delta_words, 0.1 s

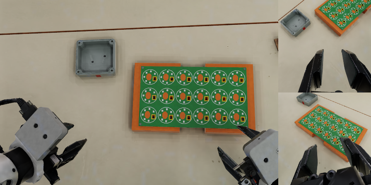R 101 586 74, -51 55 67, 67 -24 70, 43. L -154 572 85, 51 72 47, 69 -1 -73, 30. Camera 690, -8 96 26, 100 8 0

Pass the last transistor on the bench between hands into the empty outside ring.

R right 2 tipaway 0 open 36 L right 0
